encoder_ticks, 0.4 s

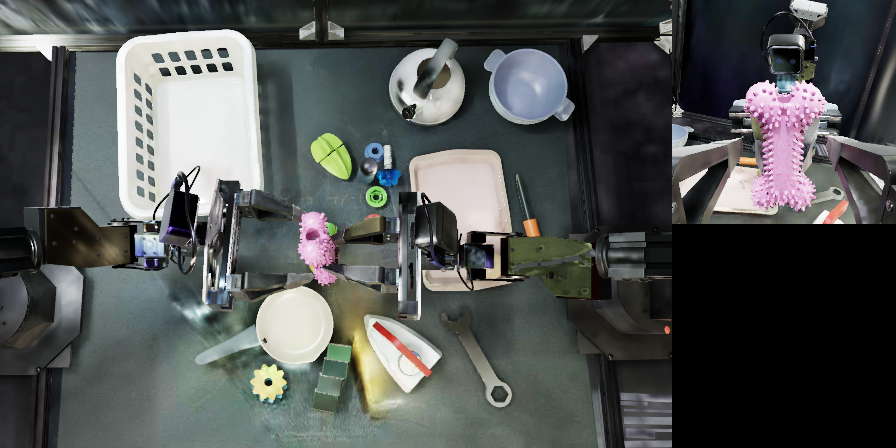R joints -8 -2 50 -7 -43 15, 46 -8 209, 5 99 -9, -98 7 19, 24. L joints 16 -2 52 20 -56 -25, 53 21 238, -3 -100 7, -98 4 22, 64. Camera -22 -2 858, 16 -2 -99, -2 -100 2
1963,2021,2618,1967,1556,2219,24,2229,2021,2639,2280,1413,1761,64

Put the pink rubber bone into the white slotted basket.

1968,2025,2610,1968,1555,2221,0,2219,2027,2604,2272,1427,1765,64
